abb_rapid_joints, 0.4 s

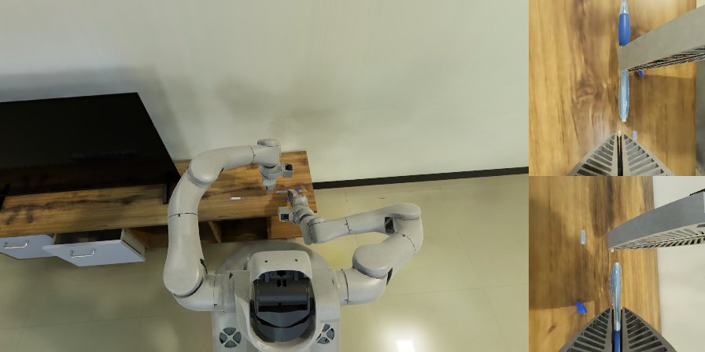R joints 12 -54 -106 -144 38 -76 -46, 499 -87 49, 81 17 -56, 57 -1 82, 7. L joints -50 8 118 -77 -57 56 -44, 514 2 43, 1 0 -100, -100 -1 -1, 1. Camera -138 27 1264, 52 0 -86, -4 -100 -2
T_ROB_R: MoveAbsJ [12.0,-53.8,-106.4,-143.8,38.1,-76.0,-45.5], vmax, fine, tool0;
T_ROB_R: g_MoveTo 7.3;
T_ROB_L: MoveAbsJ [-49.7,7.6,118.3,-77.3,-56.6,55.9,-44.2], vmax, fine, tool0;
T_ROB_L: g_MoveTo 1.2;

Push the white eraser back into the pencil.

T_ROB_R: g_MoveTo 1.5;
T_ROB_L: MoveAbsJ [-50.6,6.5,117.7,-77.3,-57.1,56.8,-44.9], vmax, fine, tool0;
T_ROB_L: g_MoveTo 0.0;
